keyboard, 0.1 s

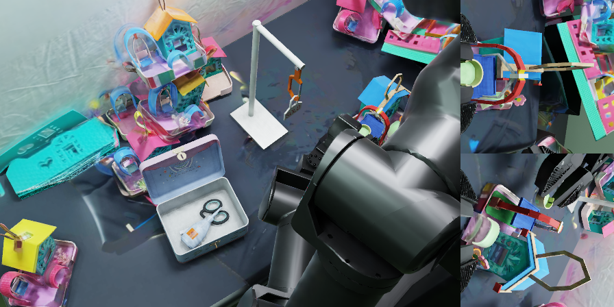R 460 987 559, -72 47 51, 43 -28 86, 30. L 296 994 574, 62 42 66, 73 0 -68, 27. Camera 1084, 0 89 46, 100 0 0

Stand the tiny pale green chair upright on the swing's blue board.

R> x1 L> d4 w3 x5
